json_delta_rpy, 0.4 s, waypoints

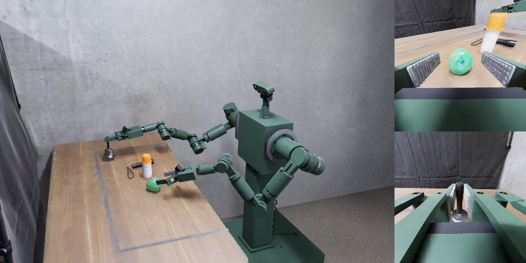R 899 -404 135, 99 3 -14, 3 -100 0, 16. L 698 87 72, 72 -61 -34, -65 -76 0, 82. Base. Camera 1086 1633 906, -33 -88 -34, -93 35 0

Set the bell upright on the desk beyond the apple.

{"right": {"position": {"x": -2.3, "y": 15.2, "z": 11.4}, "rotation": {"roll": -0.2, "pitch": -0.7, "yaw": 0.7}, "grip": 0.00}, "left": {"position": {"x": 0.0, "y": -0.1, "z": -0.1}, "rotation": {"roll": 0.1, "pitch": 0.0, "yaw": 0.0}, "grip": 0.98}, "base": {"forward": 0.0, "left": 0.0, "turn_left": -0.1}}
